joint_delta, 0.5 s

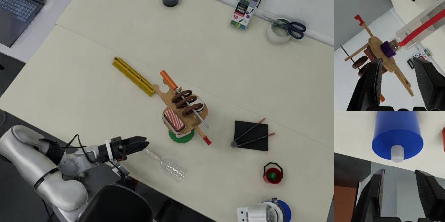R joints -83 -110 99 -31 -31 14 61, 224 -357 110, 29 -50 -82, 87 49 0, 35. L joints -78 90 -135 -53 66 52 19, 230 79 156, 71 -69 -15, 30 49 -82, 34. Camera 106 -58 940, 29 14 -95, 45 -89 0

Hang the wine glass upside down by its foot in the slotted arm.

R500500500500500500500501 L814307613482425698547501
